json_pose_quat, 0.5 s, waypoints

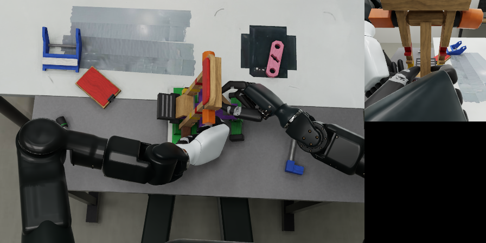R 453 -45 156, -2 99 -13, 100 2 -1, 15, tips -12 77 195, -5 112 194, -15 81 136, -37 91 130, -58 103 126. L 390 -15 61, 38 10 -92, 5 -99 -9, 13, tips 19 66 196, 27 134 186, 33 95 136, 54 101 128, 77 112 122. Camera 129 26 1140, 26 1 -96, 3 -100 0
{"right": {"position": [0.453, -0.045, 0.156], "rotation": [0.473, -0.527, -0.536, -0.460], "gripper": 0.015, "thumb": [-0.012, 0.077, 0.195], "index": [-0.005, 0.112, 0.194], "middle": [-0.015, 0.081, 0.136], "ring": [-0.037, 0.091, 0.130], "little": [-0.058, 0.103, 0.126]}, "left": {"position": [0.390, -0.015, 0.061], "rotation": [0.050, -0.980, -0.018, -0.193], "gripper": 0.013, "thumb": [0.019, 0.066, 0.196], "index": [0.027, 0.134, 0.186], "middle": [0.033, 0.095, 0.136], "ring": [0.054, 0.101, 0.128], "little": [0.077, 0.112, 0.122]}}

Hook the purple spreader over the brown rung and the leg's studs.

{"right": {"position": [0.453, -0.048, 0.158], "rotation": [0.458, -0.540, -0.548, -0.445], "gripper": 0.000}, "left": {"position": [0.392, -0.026, 0.061], "rotation": [0.038, -0.980, -0.015, -0.194], "gripper": 0.000, "thumb": [0.019, 0.066, 0.195]}}
